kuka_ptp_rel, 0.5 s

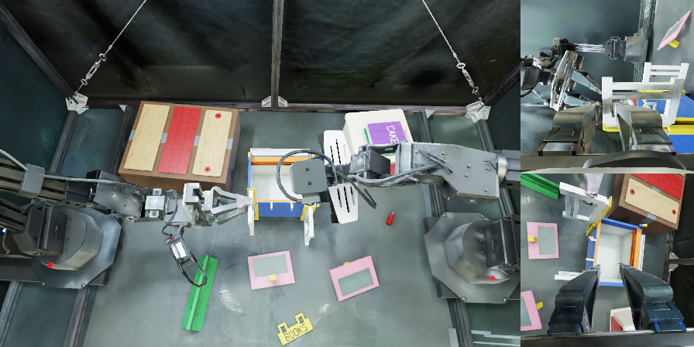R joints -10 -12 22 -8 44 -19, 86 -58 231, 18 56 -81, 93 16 32, 22. L joints 10 -2 60 11 -59 84, 50 48 207, 1 -100 0, -1 0 -100, 12. Camera -154 8 792, 42 3 -91, 3 -100 -1

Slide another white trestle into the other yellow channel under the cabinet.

R: GRIP(21.9)
L: PTP_REL {A1 0.04, A2 3.30, A3 0.52, A4 -0.32, A5 -3.78, A6 0.74}
L: GRIP(0.0)
